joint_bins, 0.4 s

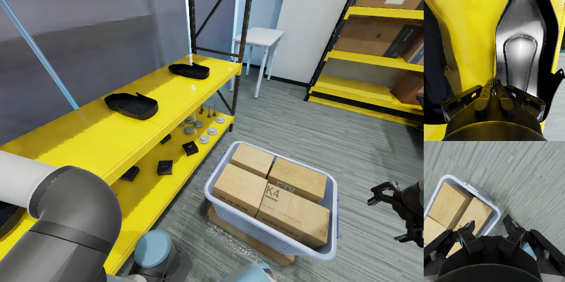R joints -216 -108 96 -78 -89 18, 363 -341 12, 1 1 -100, -81 -59 -1, 85. L joints -72 -90 78 -77 -90 111, -279 658 35, 0 -1 -100, -3 -100 1, 5. Camera -18 5 487, 62 34 -71, 49 -87 1

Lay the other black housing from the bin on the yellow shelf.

128 128 128 128 128 128 255 128 129 122 134 128 128 133
